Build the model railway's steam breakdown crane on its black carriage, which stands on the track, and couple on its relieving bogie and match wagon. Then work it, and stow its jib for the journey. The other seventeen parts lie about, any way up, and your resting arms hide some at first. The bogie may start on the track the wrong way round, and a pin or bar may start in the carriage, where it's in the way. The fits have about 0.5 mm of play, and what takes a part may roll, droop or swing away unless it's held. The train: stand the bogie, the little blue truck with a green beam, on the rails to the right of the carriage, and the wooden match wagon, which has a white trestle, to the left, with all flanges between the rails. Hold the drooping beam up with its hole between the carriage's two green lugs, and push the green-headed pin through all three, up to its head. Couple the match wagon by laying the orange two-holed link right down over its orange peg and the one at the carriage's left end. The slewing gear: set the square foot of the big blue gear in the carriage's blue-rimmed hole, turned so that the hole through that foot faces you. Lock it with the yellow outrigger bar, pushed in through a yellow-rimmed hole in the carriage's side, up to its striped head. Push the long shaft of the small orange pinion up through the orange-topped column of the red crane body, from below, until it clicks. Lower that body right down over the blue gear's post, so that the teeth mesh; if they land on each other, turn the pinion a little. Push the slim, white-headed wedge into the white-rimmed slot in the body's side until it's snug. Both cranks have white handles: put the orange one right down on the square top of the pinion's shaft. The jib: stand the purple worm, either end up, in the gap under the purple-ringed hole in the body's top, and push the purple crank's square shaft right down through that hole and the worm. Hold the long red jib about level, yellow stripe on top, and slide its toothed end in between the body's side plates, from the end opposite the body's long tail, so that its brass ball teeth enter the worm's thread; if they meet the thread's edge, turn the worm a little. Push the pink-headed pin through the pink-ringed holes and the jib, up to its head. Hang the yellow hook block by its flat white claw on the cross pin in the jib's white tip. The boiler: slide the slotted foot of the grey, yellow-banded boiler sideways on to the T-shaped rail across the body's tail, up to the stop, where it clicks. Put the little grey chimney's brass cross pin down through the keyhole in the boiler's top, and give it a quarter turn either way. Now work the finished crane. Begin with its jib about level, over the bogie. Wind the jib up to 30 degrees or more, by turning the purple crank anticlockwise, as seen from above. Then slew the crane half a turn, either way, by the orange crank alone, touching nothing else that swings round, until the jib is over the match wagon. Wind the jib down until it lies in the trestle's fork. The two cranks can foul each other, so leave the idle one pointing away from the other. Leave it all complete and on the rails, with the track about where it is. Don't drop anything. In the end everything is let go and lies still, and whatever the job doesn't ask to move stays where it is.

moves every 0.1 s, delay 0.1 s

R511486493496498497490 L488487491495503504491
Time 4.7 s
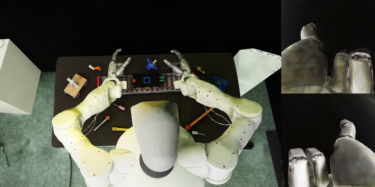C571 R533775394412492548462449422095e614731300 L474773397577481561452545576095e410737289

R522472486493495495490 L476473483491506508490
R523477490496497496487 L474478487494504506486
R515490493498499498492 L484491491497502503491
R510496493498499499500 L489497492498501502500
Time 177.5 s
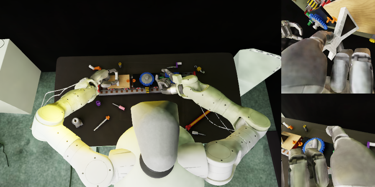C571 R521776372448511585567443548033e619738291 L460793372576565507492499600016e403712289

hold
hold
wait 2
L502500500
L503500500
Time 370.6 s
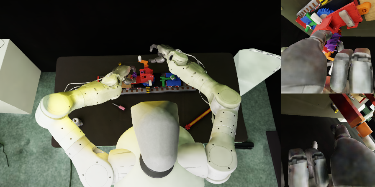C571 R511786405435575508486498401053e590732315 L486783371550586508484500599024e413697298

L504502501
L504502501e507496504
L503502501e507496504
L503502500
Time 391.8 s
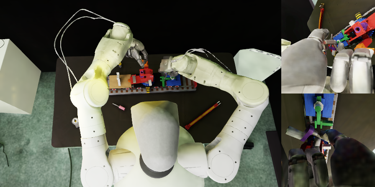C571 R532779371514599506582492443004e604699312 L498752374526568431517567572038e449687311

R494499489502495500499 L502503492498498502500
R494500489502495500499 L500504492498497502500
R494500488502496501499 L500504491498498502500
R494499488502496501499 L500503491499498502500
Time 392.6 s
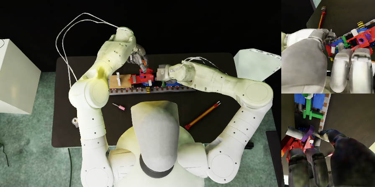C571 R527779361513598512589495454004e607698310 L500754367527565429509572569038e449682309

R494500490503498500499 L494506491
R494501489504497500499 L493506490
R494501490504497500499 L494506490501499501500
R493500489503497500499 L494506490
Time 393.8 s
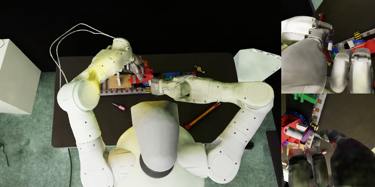C571 R519780347511594531593501464004e607697310 L495760358527565429508572569038e443677306

R490500490505498499499 Le506497499
R494500494504499499499
R493500495505499499499
R490499493507498498499
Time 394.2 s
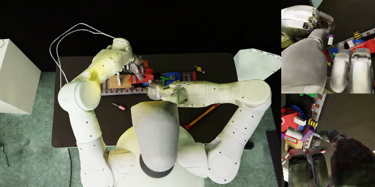C571 R515780344511592538594503466004e603695312 L495760358527566430508572569038e444676305

R488499492507498498499
R488499493507498498499e484491508
R490499493506498498499e483489508
R489497497506497498499
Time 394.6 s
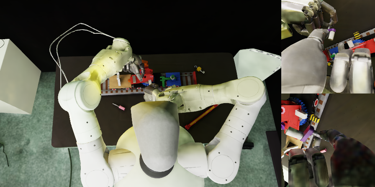C571 R511779340512587547595503469004e598694315 L495760358527566430508572569038e444676305

R488495500507497498499
R487494501507497497499
R488495500506497497499e481491506
R489496501506497498499e482490505
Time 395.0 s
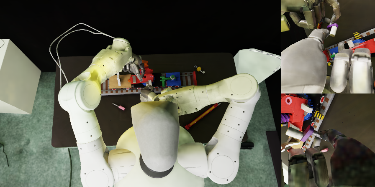C571 R506778340513582556596503474004e592692317 L495760358527566430508572569038e444676305

R494497501503498499499
R496497503502499499499
R495495504502498499499
R495495505502498499499
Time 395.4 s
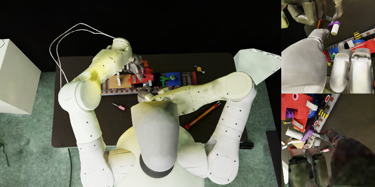C571 R503776341513579560597502477004e588689318 L495760358527566430508572569038e444676305

R495495505502498499499
R495496504e491489500
R496496503501498499499e491488499
R496496503502498499499
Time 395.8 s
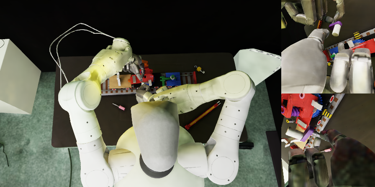C571 R502774342512578561598501479004e585687318 L495760358527566430508572569038e444676305

R496497503
R497497503501498500499
R498497503
R498498503501499499499e493492499
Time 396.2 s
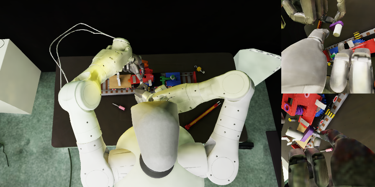C571 R500773343511577563598501482004e583685318 L495760358527566430508572569037e444676305

R497498503e492491499
R497497502
R498497502501499500499
R498498502
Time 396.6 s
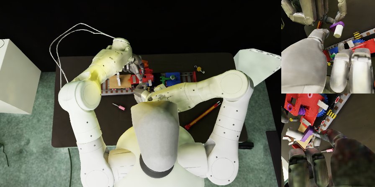C571 R499772344511576564598500482004e581683317 L495760358527566430508572569037e444676305

R497498502501499500499
R497498502501498499499
R497498502e493492498
R498498503e493492498
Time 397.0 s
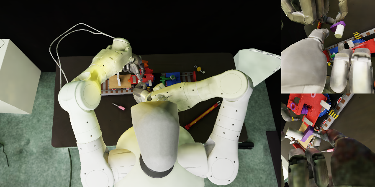C571 R498772345511575565599500484004e580681317 L495760358527566430508572569037e444676305

R498497503501499500499
R499498501
hold
hold
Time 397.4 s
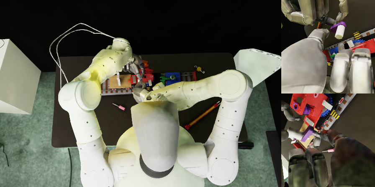C571 R498771345510575565599500485004e579680317 L495760358527566430508572569037e444676305

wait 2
L500501499
L499502498500499500500
L499503498
L499503498499499500500
L499502498
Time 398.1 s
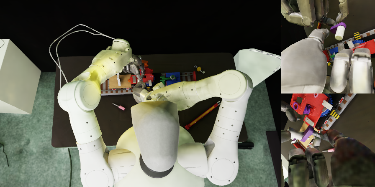C571 R498771345510575566599500485004e579680317 L495761357528565430507572569037e443676305

L499503498
L499503497500499499500
L499503497
L498503498
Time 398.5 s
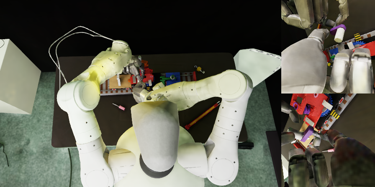C571 R498771345510575566599500485004e579680317 L495762356530565430507572569037e443676305

L499503498499499500500
L499503498
L499503498
L498503498
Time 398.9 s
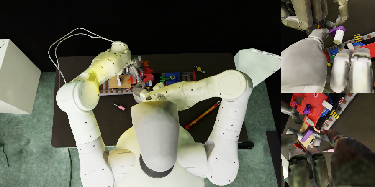C571 R498771345510575566599500485004e579680317 L495763355531564429507573569037e442676305

L498503497
L499503498500500499500
L499503498
L499503497e503497499
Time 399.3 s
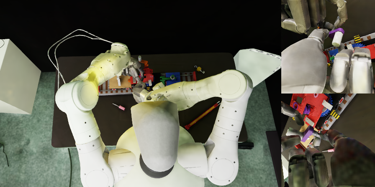C571 R498771345510575566599500485004e579680317 L494764354531563429508573568037e442676305

L499503497e504496499
L500502497
L500502498
L499502498
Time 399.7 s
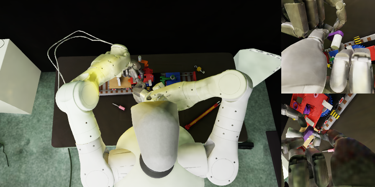C571 R498771345510575566599500485004e579680317 L494765353531564429508572569037e442675305

L499503498
L499503498
L499503497
L499503498500500501495
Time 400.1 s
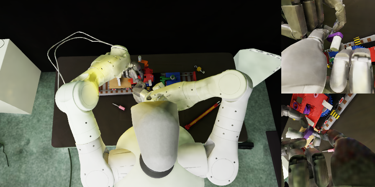C571 R498771345510575566599500485004e579680317 L494766352531563429508572568037e442675304

L499503498500500501495
L499503497
L499502498
hold
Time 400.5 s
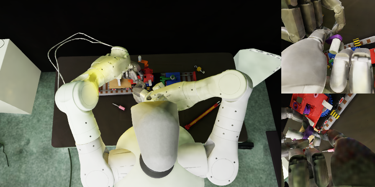C571 R498771345510575565599500485004e579680317 L494767351531563429507573568032e442675304

hold
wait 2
L500501500500500500476
L500501500500500500476
L500500500500500500494
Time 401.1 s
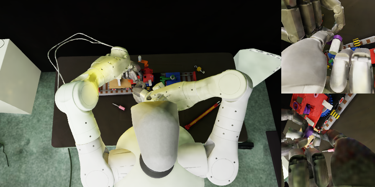C571 R498771345510575566599500485004e579680317 L494767351531564429507573568015e442675304

L500500499500500500494
L500500499500500500494
hold
hold
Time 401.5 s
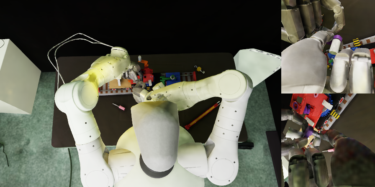C571 R498771345510575565599500485004e579680317 L494767351531564429507572569015e442675304

hold
hold
R500500500500500500514
R500500500500500500506
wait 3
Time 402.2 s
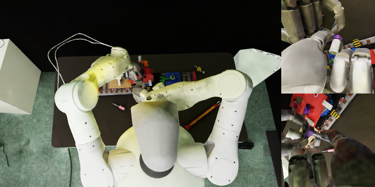C571 R498771345510575565599500485006e579680317 L494767351531563429507573568015e442675304

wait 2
R500499500500500500512
R500497500500500500512
R500497499500500500510
R500498499500500500505
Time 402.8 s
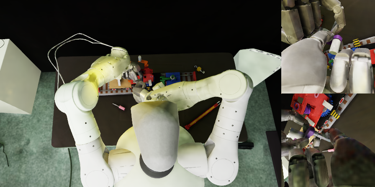C571 R498770345510575566599500485016e579679316 L494767351531564429507573568015e442675304

hold
hold
R499491495
R498483491
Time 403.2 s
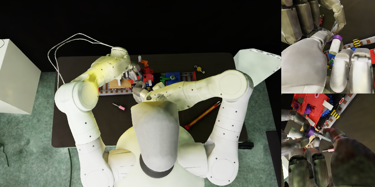C571 R498769344510575565599500485017e580678316 L494767351531564429507573568015e442675304

R498479490
R498479489
R499487494
R500496499
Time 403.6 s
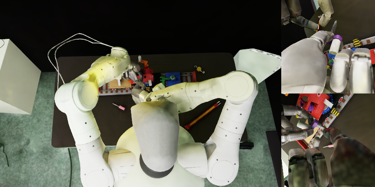C571 R497761341510575566599500485017e581674313 L494767351531564429507573568015e441675304

hold
hold
L500494504508502499490
L499489508515504497490
L500485514517505496490
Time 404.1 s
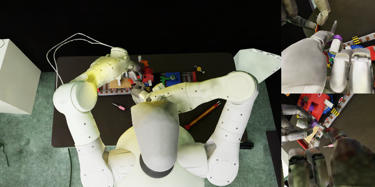C571 R497761341510575566599500485017e582674313 L493765353530571436510564576015e440673302

L500485518518505497490
L500488516514504497490
L500492513509503498490
L500494512508503498490
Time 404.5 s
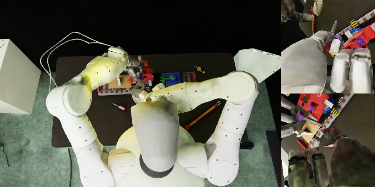C571 R497761341510575566599500485017e582674313 L493760360528582450517547587015e437670299

L501493512508503498490
L501495509505502499490
L501497508505501499490
L500497509507502499490
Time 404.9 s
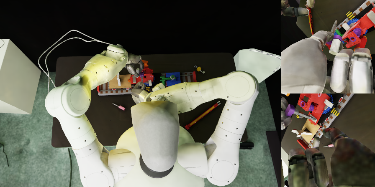C571 R497761341510575566599500485017e582674313 L493758364528586458520538590015e436669299

L500496509507502499490
L500497508506502499490
L500497508505502499490
L500497507504502499490
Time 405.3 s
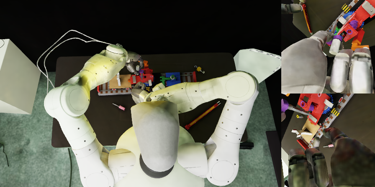C571 R497761341510575566599500485017e582674313 L492757368528590465523529593015e436669299

L501499504
L501500503503501499490
L501500504505501499490
L500499505504501499490
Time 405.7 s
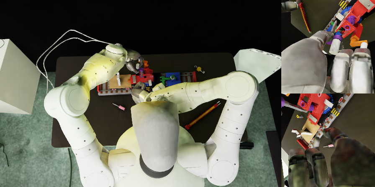C571 R497761341510575566599500485017e582674313 L493756370528591470525523594015e435670299

L499499505504501499490
L500500504504502499490
L500500503503501499490
L500500503503501499490
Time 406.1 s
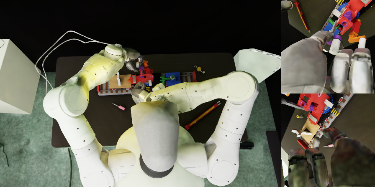C571 R497761341510575566599500485017e582674313 L492756372529592475526518595015e435670298

L500500503503501500490
L501500503503501500490
L500500502
L500501502503501499490
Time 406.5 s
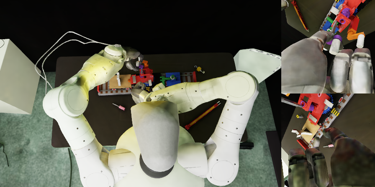C571 R497761341510575566599500485017e582674313 L492756373529593478527514595015e434670298

L500502503505502499490
L500503502506502499490
L500503502506502499490
L500503502506502499490
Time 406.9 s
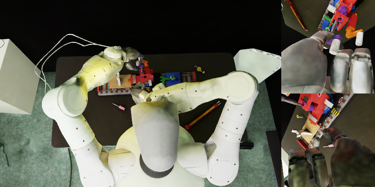C571 R497761341510575566599500485017e582674313 L492756375530594486530505595015e433670298

L500503502505502499490
hold
hold
hold
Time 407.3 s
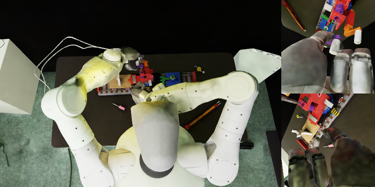C571 R497761341510575566599500485017e582674313 L492757375530595489532501595015e433671298

hold
L500501500
L500503500
L500504500
L499503500500501499490
L499503500
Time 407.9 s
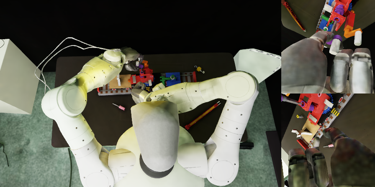C571 R497761341510575566599500485017e582674313 L492758375530595489533501595015e432672299

L500504500
L500504500
L500504500
L500503501
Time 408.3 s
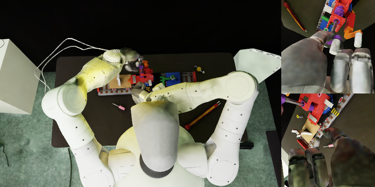C571 R497761341510575566599500485017e582674313 L492760375531594489533500594015e432672299

L500503501
L500504500
L500503500
L500503500
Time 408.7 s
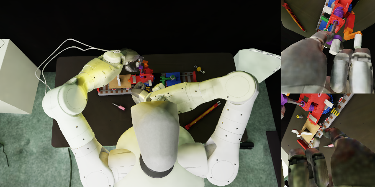C571 R497761341510575566599500485017e582674313 L492761375531594489533500594015e432673300

L500504500
L500504500
L500503501
L500503501
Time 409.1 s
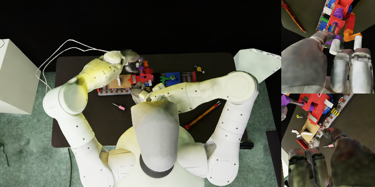C571 R497761341510575566599500485017e582674313 L492762375531594489533500594015e433674300

L500504500
L500503500
L500503501
L500503501
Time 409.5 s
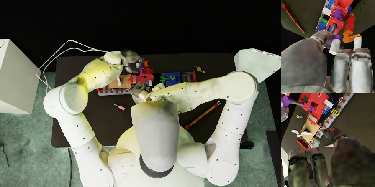C571 R497761341510575566599500485017e582674313 L492764375531594489533500594015e433674301

L500503501
L500503501
L500504500
L500503500
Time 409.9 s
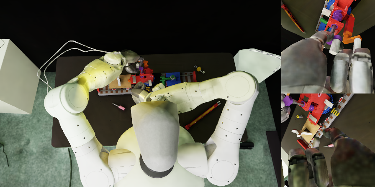C571 R497761341510575566599500485017e582674313 L492765375531594489533500594015e433675301

L500503500
L500503501
L500503501
L500503500
